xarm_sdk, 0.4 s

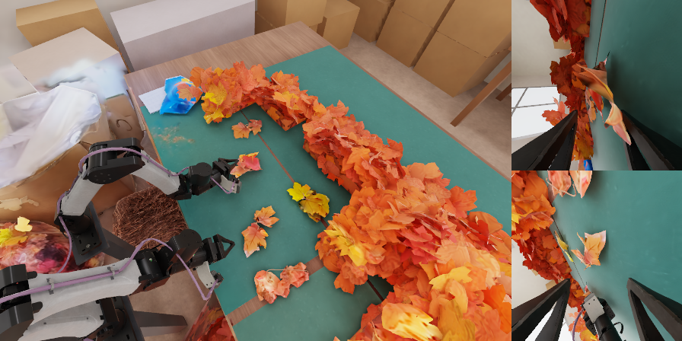R 353 -188 89, 74 -7 -67, -63 31 -72, 70. L 559 70 47, 95 14 -29, -27 -13 -95, 51. Camera 323 -406 838, 31 44 -84, 81 -58 0
right.set_servo_cartesian([352.8, -188.0, 89.4, -133.2, 10.6, -105.0])
right.set_gripper_position(665)
left.set_servo_cartesian([558.8, 69.8, 46.6, -106.7, -5.1, -80.3])
left.set_gripper_position(484)

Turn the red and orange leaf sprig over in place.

right.set_servo_cartesian([352.6, -188.0, 89.2, -133.2, 10.6, -105.1])
right.set_gripper_position(667)
left.set_servo_cartesian([545.8, 67.3, 43.8, -122.5, -1.6, -80.2])
left.set_gripper_position(667)
